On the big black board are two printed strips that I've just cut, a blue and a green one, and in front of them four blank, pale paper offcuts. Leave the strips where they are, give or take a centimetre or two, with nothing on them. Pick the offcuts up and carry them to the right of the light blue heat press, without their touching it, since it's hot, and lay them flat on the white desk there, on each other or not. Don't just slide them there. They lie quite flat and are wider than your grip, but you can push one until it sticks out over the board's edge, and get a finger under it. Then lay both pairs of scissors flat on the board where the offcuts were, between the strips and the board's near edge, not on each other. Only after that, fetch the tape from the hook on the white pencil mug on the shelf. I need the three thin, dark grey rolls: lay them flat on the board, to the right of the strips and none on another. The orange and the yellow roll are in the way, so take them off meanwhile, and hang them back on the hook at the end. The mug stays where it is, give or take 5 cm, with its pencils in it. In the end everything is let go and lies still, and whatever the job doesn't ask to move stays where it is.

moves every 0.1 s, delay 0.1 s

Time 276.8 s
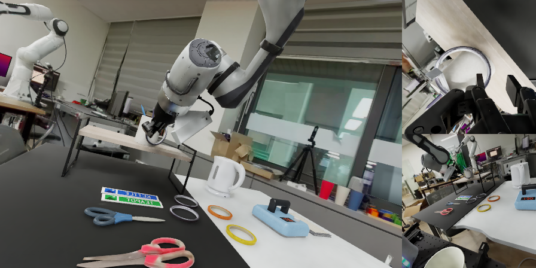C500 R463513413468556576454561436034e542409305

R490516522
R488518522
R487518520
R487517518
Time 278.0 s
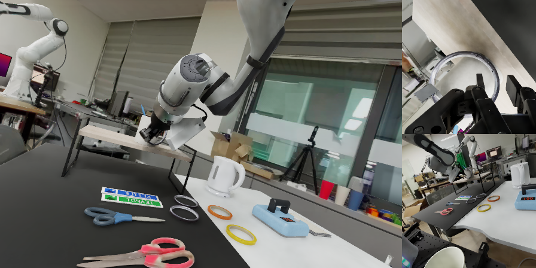C500 R460518422469555577455563437034e537416311

R493510506
R493510506
R494510506
R495509506499501501466
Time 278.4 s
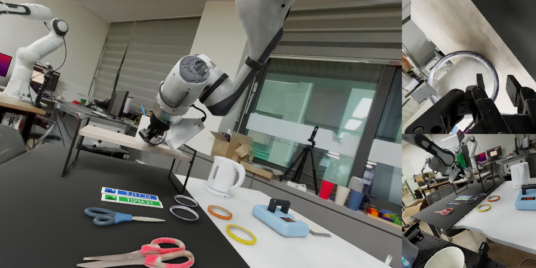C500 R459519422468556577455562436034e537417311

R496507504500501501466
R497504502500501501469
R498501501500500500478
R500498500500500500487
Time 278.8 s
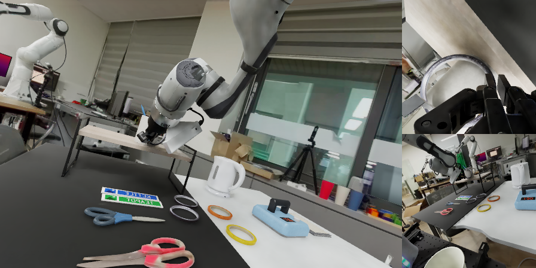C500 R458522423468556577454562436009e535420312

R501497500500500500494
R502497500500500500494
R502498499500500500494
R502498499
R502498499
R502498499
R501498498
R501498498
R501498498
R501498498
R501498498
R502499498
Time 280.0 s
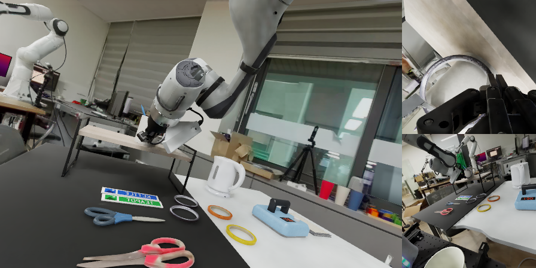C500 R457521424468556577454561436006e535420313

R502500498
R502500498
hold
hold
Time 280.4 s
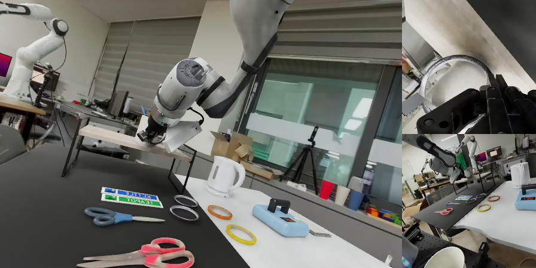C500 R458521423468556577454561436006e535420313

hold
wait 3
R500494501
R500488501
R500483501
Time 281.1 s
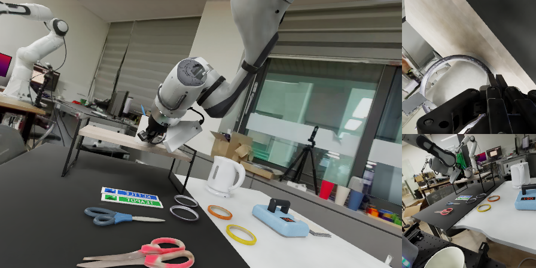C500 R458521423468556576454561436006e536419312

R501480500
R510484493
R520490486
R531495478
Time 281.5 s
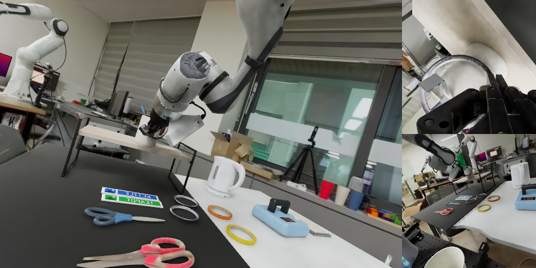C500 R458516423467555577454561436006e538416311

R538495474
R542494471
R532493476
R532493475
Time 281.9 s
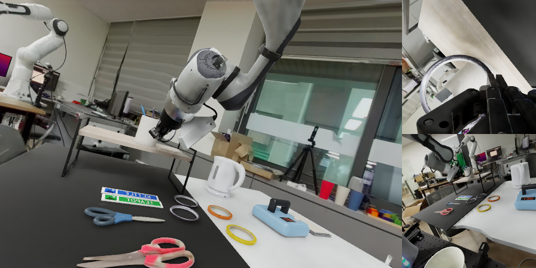C500 R468516416468557576456562435006e543409308

R534493475
R539493472e538471490
R531493478e533476492
R532498477497502496494
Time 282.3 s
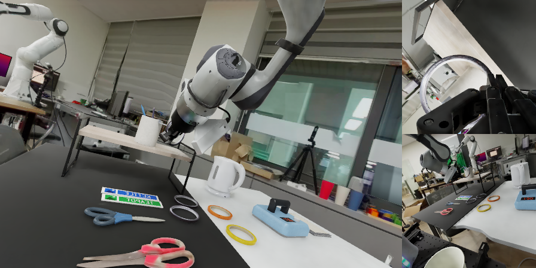C500 R477516409468557576456562435006e551402305

R534504478493502489494
R534510480489501483494
R531513481487501481494
R522509488490500486494
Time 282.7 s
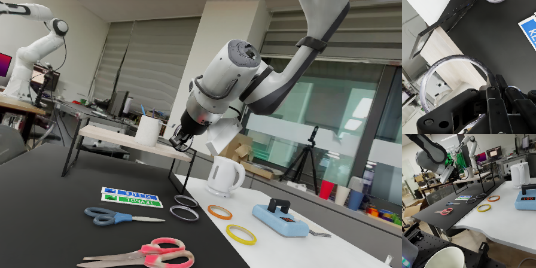C500 R487518401476566571462561430006e557398303

R519510489491500486494
R515507493493500489494
R519509491491500486494
R523511489489500483494
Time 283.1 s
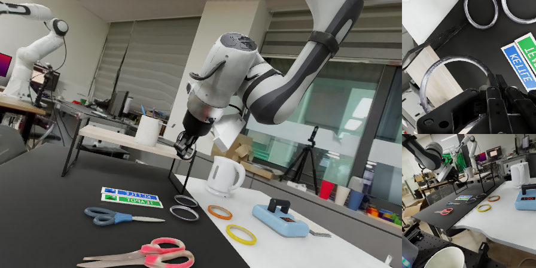C500 R492522396485576564471558424006e558397302

R528514486487500480494
R530516482485500478494
R531516482484500478494
R531516482484501478494
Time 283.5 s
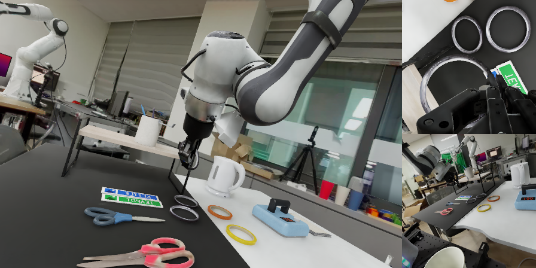C500 R498527391501584554483553417006e560396302

R531516483484501478494
R529517483484501478494
R527517485484501479494
R524518487484501479494
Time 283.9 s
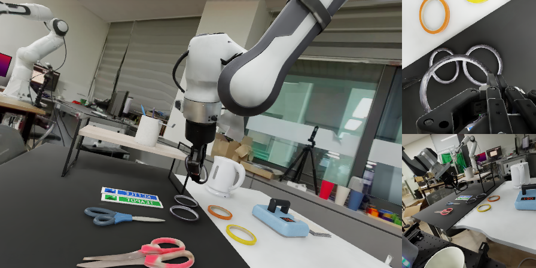C500 R508533383522589540495542409006e561396302

R522521489484501478494
R521524490484501478494
R520526490484502478494
R519528490484502477494
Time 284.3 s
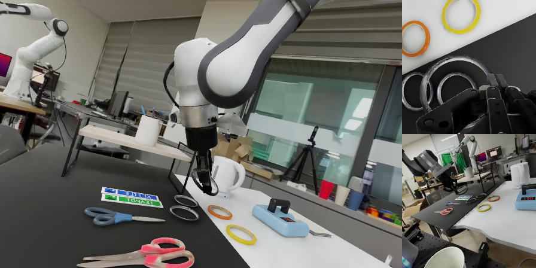C500 R517536376542587526504527404006e557398303

R519528490484502477494
R517529490485502478494
R516531490485502479494
R510534494488503484494
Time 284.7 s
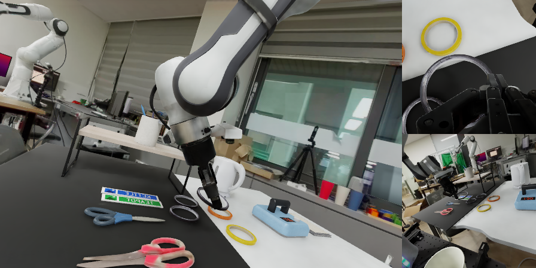C500 R526542370561578514510510401006e549404306

R505537498491503488494
R500538503495503493494
R497535505497503496494
R495529505498504498494
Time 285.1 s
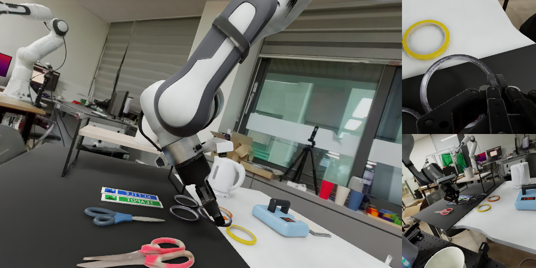C500 R529550368570571509511501401006e541412309

R494525505499504500494
R494523505499504501494
R494522505499504501494
R493520505500504501494
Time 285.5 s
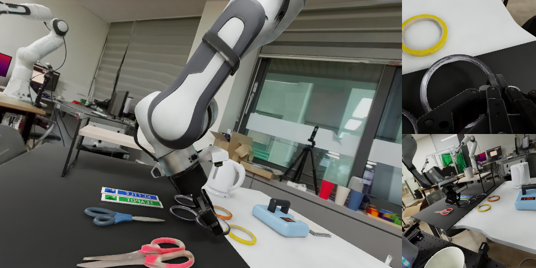C500 R530555368572569508511500401006e538416311

R493520506500504502494
R493521505500504502494
R494521505500504502494
R494521505500504502494
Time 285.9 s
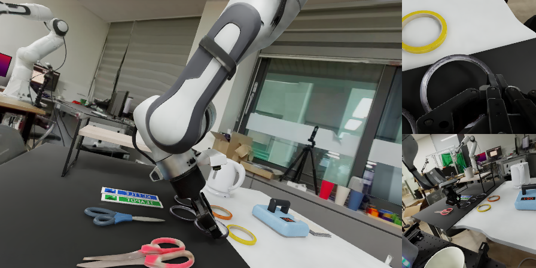C500 R529557368572569508511500401006e537417311

R494518505500504502494
R494516505500504502494
R494514505500504501494
R494513505500504502494
